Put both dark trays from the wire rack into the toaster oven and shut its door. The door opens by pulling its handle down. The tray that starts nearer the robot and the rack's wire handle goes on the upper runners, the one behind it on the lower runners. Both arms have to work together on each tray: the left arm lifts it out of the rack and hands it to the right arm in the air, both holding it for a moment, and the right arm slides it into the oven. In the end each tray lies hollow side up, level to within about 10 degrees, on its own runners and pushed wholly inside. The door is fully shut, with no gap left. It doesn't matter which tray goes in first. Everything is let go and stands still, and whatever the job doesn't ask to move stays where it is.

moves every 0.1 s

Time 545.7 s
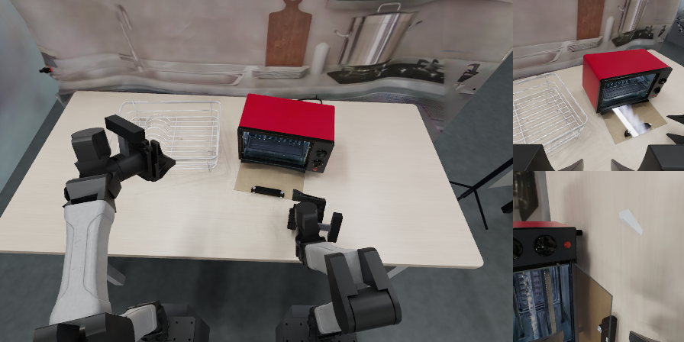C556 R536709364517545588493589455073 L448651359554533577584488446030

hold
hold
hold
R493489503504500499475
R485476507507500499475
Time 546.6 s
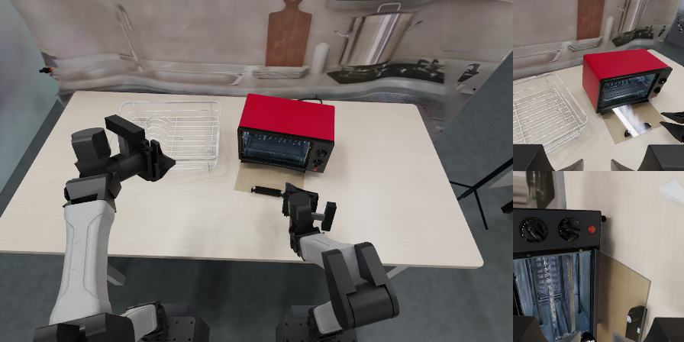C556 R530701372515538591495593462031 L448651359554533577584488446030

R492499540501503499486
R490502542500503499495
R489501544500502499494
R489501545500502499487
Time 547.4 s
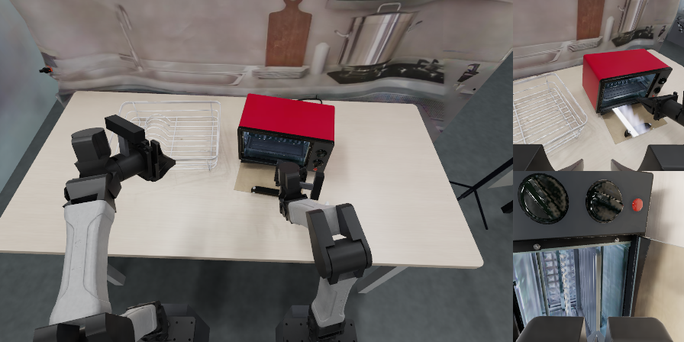C556 R524697398515533593494594467000 L448651359554533577584488446030

R497516520495502498500
R500518513494502498500
R501517514495502498500
R500516515495502498500
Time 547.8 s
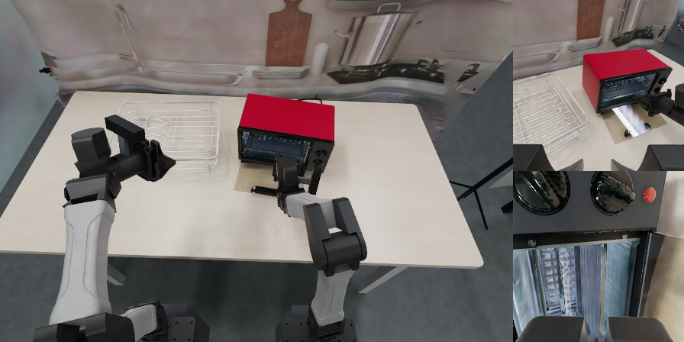C556 R524698402515534593494594466000 L448651359554533577584488446030

R500516514495502498500
R501515515495502498500
R502516515495502498500
R504517515495502498500
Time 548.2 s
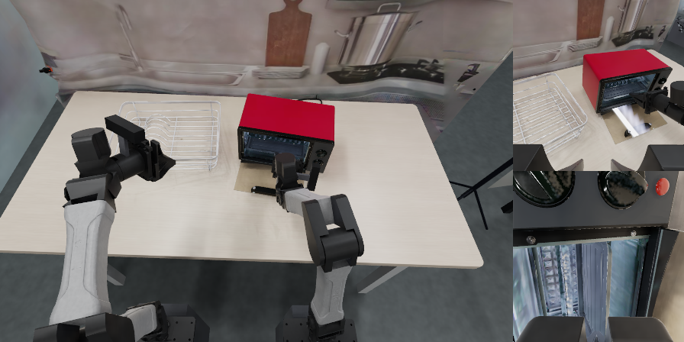C556 R523697406515534593494594466000 L449651359554533577584488446030

R504517511495502498500
R504518508495501498500
R501516490495501498500
R499513475496501498500
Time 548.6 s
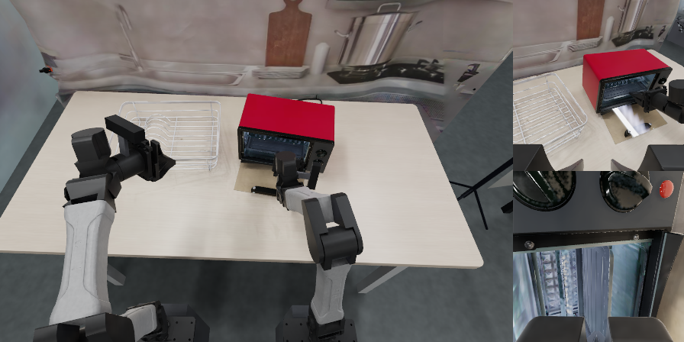C556 R524699406516535592494593465000 L449651359554533577584488446030

R499513470496501498500
R502501464498501499514
R500486465501502500508
R501481466502502501507
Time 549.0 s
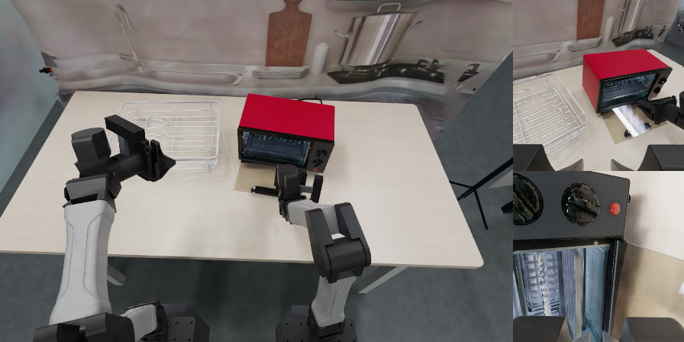C556 R525702393516540590496591460007 L449651359554533577584488446030

R505483465501502501511
R510490463498503501524
R514497458495503501509
R511501469495503501500
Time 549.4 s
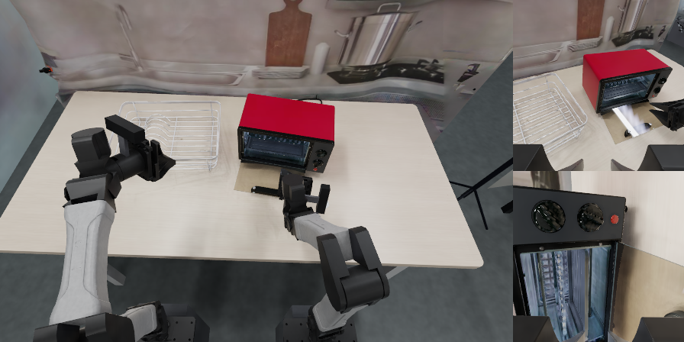C556 R527696381515539591496592462025 L449651359554533577584488446030

R512506468494503501519
R513511465493502501519
R516514460492502501511
R517519467493502501524
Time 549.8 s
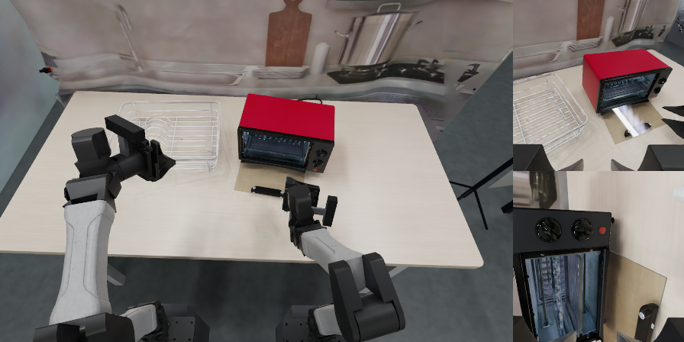C556 R531695371517541590495591460050 L449651359554533577584488446030

R514524476494502502526
R510529481494501502516
R507525485496500502500
R503510494
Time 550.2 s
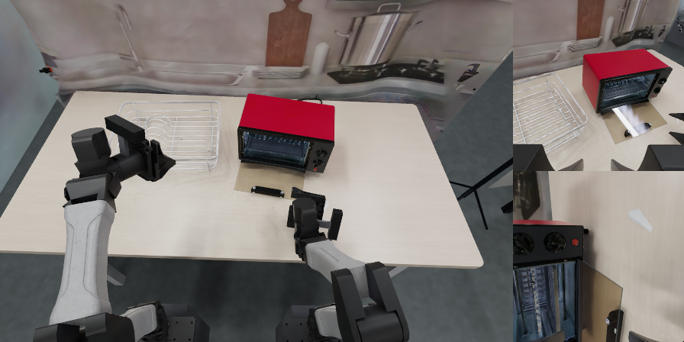C556 R535705363518548586495588452072 L449651359554533577584488446030

R501503501503500502500
R500502504504500502500
R500506503502500502500
R501510502
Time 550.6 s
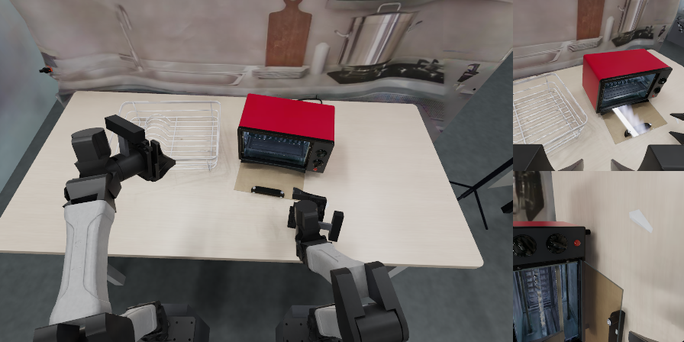C556 R535704363517545588494590456072 L449651359554533577584488446030

R501514503
R500515503
R500517503
R500514502
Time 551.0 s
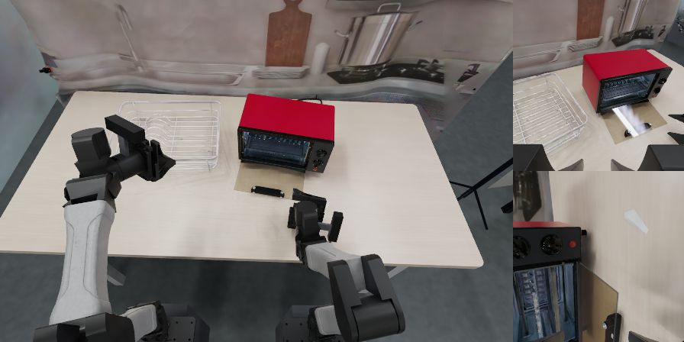C556 R536707364517545588493589455072 L449651359554533577584488446030

R500510502
R500507502
R499507502
R499508501
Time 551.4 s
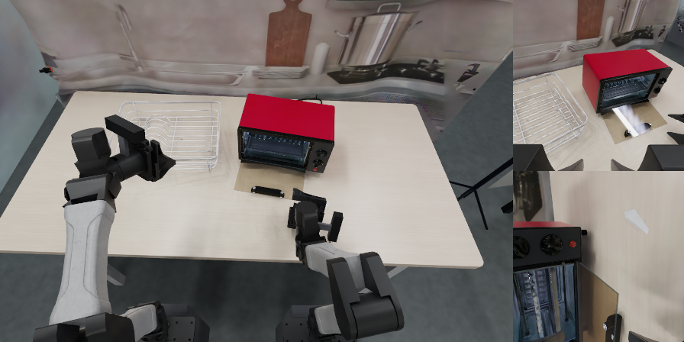C556 R536707364517544588493590456072 L449651359554533577584488446030

R500509501
R500507500
R500503500
hold
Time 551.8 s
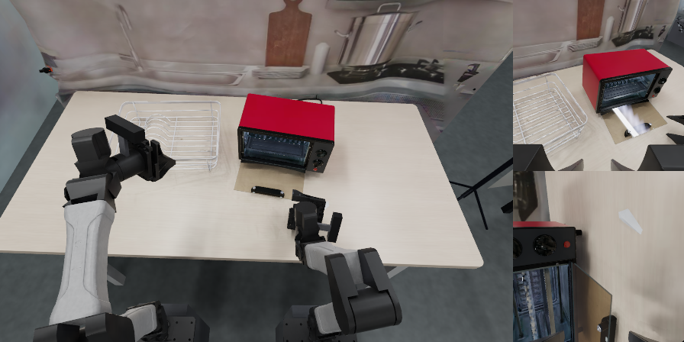C556 R536709364517546587493589455072 L449651359554533577584488446030

hold
R501503508
R502506516
R503505524
R503495533503500500500
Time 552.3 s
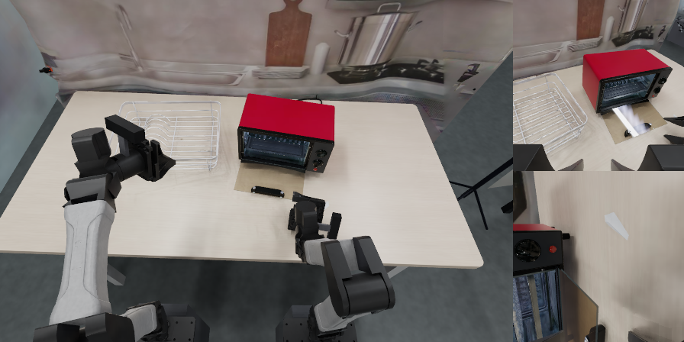C556 R537714366518550585493587451071 L449651359554533577584488446030

R500500500500500500500
R500500500
R499501492
R499500495
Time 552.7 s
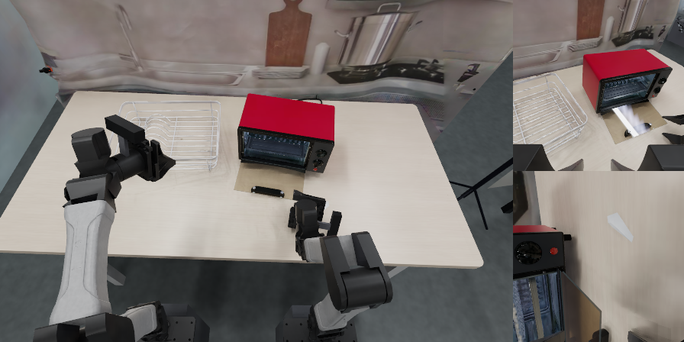C556 R537714367518549585492587452071 L449651359554533577584488446030

R499500495
R499500495
R499500495
R499500495
R499500495
R499500497
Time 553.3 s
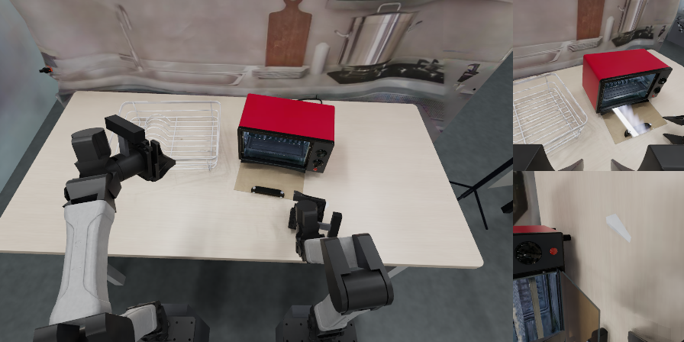C556 R538714366518549585492587451071 L449651359554533577584488446030

hold
hold
hold
hold
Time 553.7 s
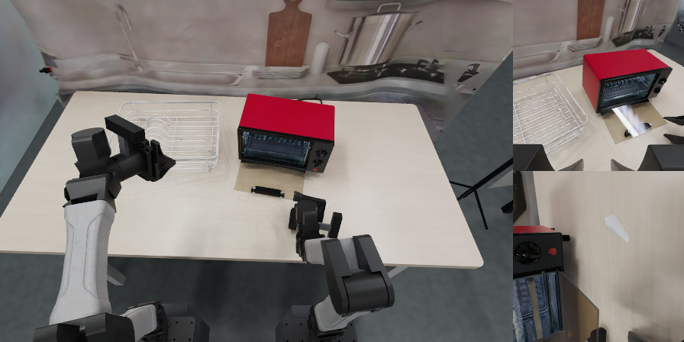C556 R538714366518550585492587451071 L449651359554533577584488446030

R499496502501500500500
R498492503502500500500
R498489504504499500500
R497485506505499500500
R497485509505499500500
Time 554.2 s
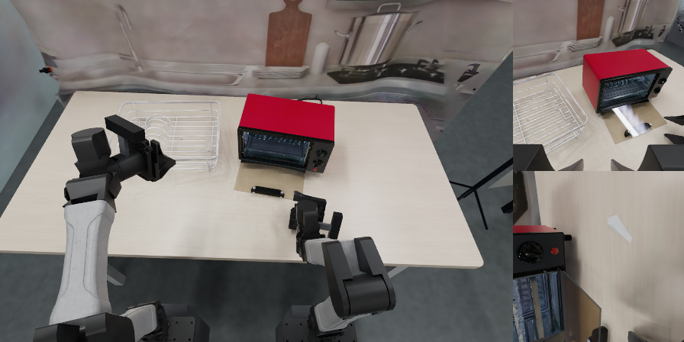C556 R538713366518549585493587451071 L449651359554533577584488446030

R497485511506499501500
R498487514505500501500
R499487517505500501500
R499487519505500501500
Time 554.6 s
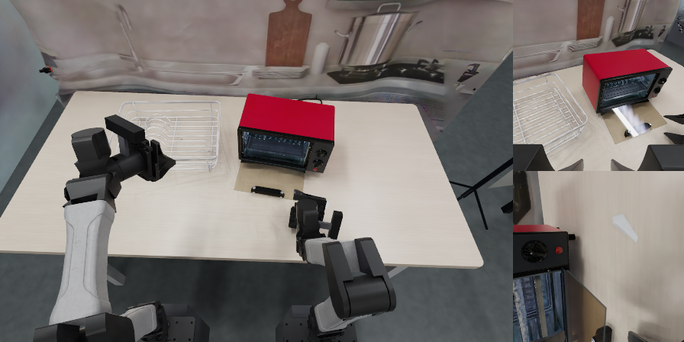C556 R537712367518548586493588453071 L449651359554533577584488446030

R499490519504500501500
R499495518503499501500
R500498517
R500498515
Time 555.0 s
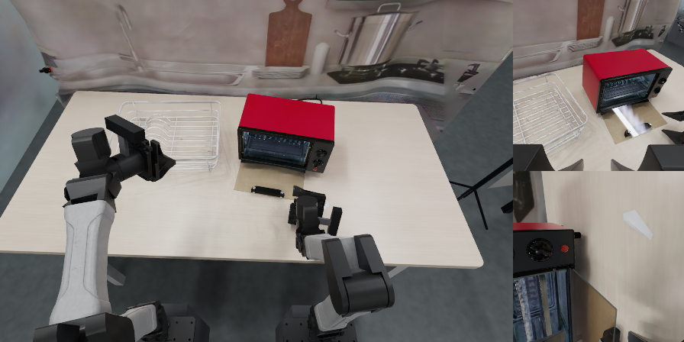C556 R537711369517547586493588453071 L449651359554533577584488446030

R501496513
R500495512
R500496511
R500496511
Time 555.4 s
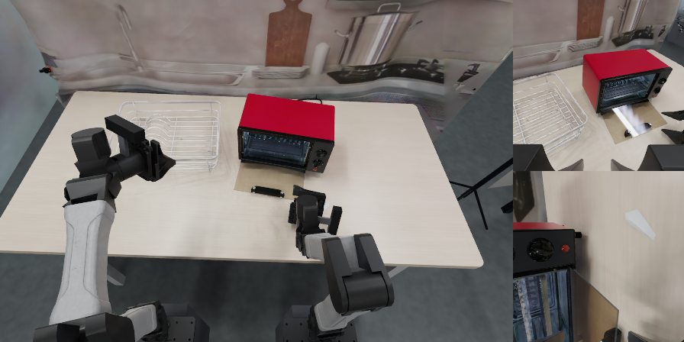C556 R537711370517547587493588453071 L449651359554533577584488446030

R501496511
R500496509
R501496506
R499495504
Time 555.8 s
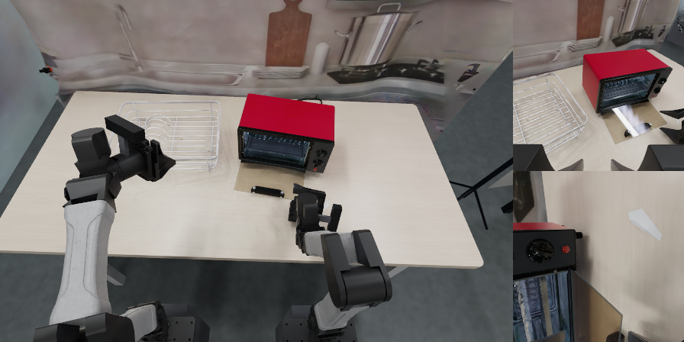C556 R537711372517547587493588454071 L449651359554533577584488446030

R500496503
R500496502
R500498501
hold
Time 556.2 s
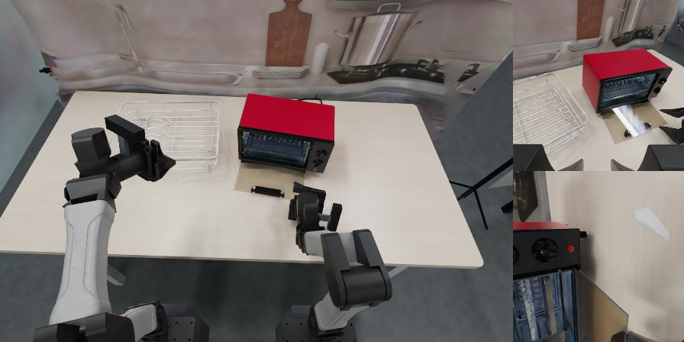C556 R537710373516545588493589455071 L449651359554533577584488446030

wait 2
R501500504
R502498508
R502491508
R501485505
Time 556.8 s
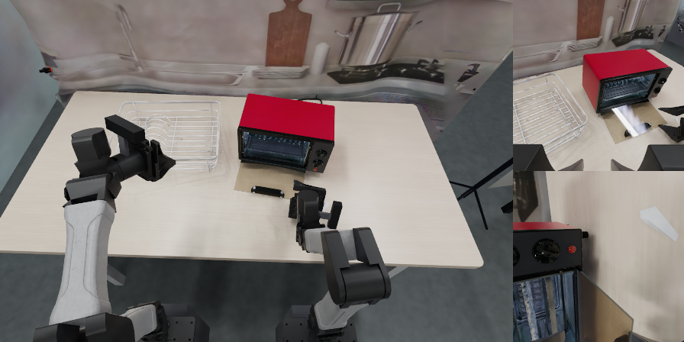C556 R537710374516546587493589455071 L449651359554533577584488446030

R501473504
R501461504
R503445509
R504435515504501500500
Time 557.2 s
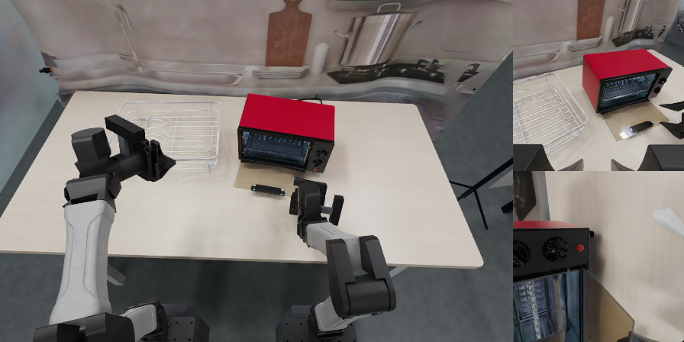C556 R537703376516549586493587451071 L449651359554533577584488446030

R506431523505501500500
R507432527505501500500
R508442530
R508453531
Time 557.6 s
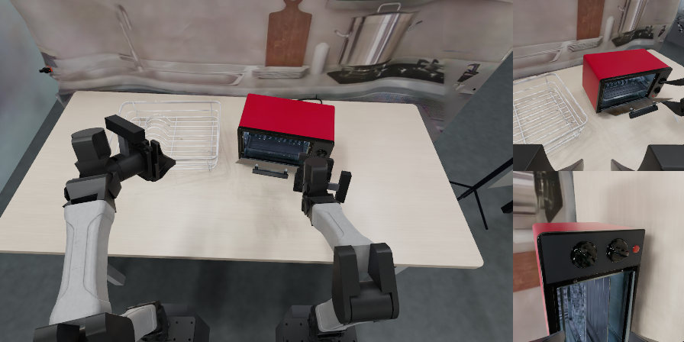C556 R540682387517543589493590457071 L449651359554533577584488446030

R508468533
R506485530496500500500
R505500521493500500500
R503511513491499500500
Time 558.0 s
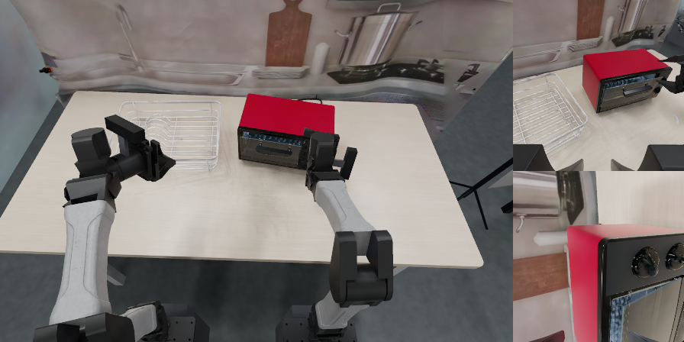C556 R542671399517539590492592462071 L449651359554533577584488446030

R502516510491499500500
R502517504492499499500
R501515504493499499500
R501513503494499499500
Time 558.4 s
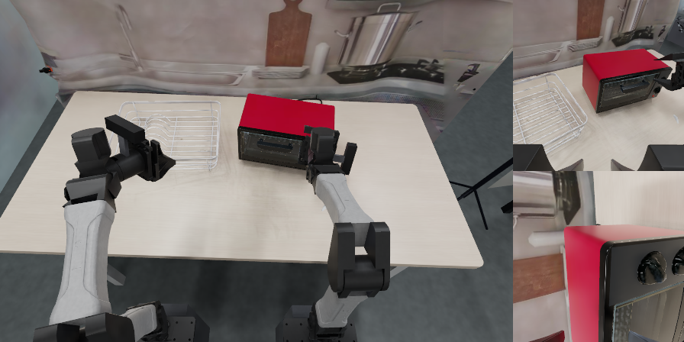C556 R543672403517541589492591459071 L449651359554533577584488446030

R501510506494500500500
R501510503495500500500
R501511502494500500500
R501512501494500500500
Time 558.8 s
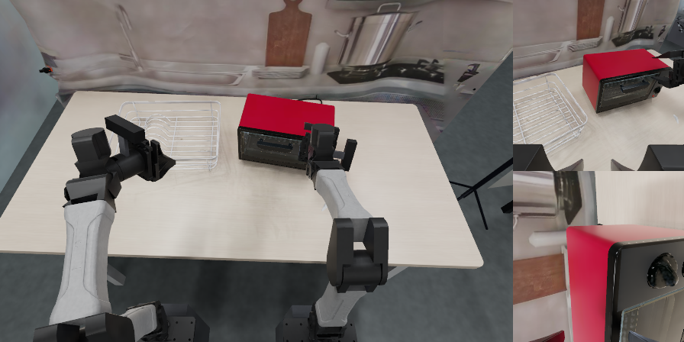C556 R543672405517542589492591459071 L449651359554533577584488446030

R502512504494500500500
R503511506495500500500
R502511506496500500500
R503511505
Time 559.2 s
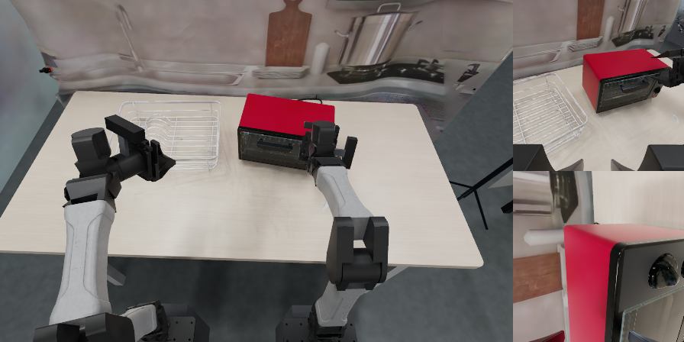C556 R543672405516544588493590456071 L449651359554533577584488446030

R503511505
R503511505
R503511505
R503511505
R503511505
R503511505
R503510505
R503511505
R503511505
R503511505
R503511505
R500504492
R498497479
R497496476
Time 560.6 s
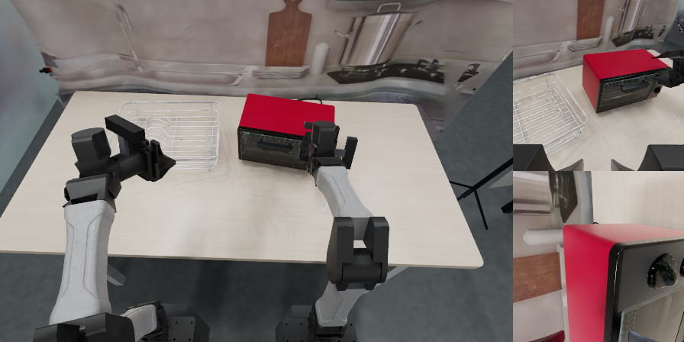C556 R543672404515545588493589455071 L449651359554533577584488446030

R495490465
R495484462
R494484460
R495492468497502500500
